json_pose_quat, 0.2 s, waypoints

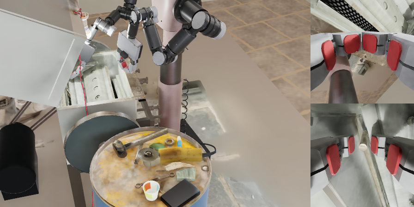R 603 -274 3, 52 -12 -84, -72 47 -51, 41. L 327 57 164, 5 -34 -94, 36 -87 34, 0. Base. Head -6 60. Camera 941 1857 1378, -32 -72 -61, -91 41 0
{"right": {"position": [0.603, -0.274, 0.003], "rotation": [0.205, -0.481, 0.831, -0.189], "gripper": 0.041}, "left": {"position": [0.327, 0.057, 0.164], "rotation": [0.175, 0.967, 0.185, -0.005], "gripper": 0.000}, "base": [0.000, 0.000, 0.000], "head": [-0.106, 1.047]}

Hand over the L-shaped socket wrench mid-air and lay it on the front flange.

{"right": {"position": [0.602, -0.275, 0.002], "gripper": 0.034}, "left": {"position": [0.327, 0.056, 0.164], "rotation": [0.180, 0.966, 0.185, -0.004]}, "head": [-0.103, 1.047]}
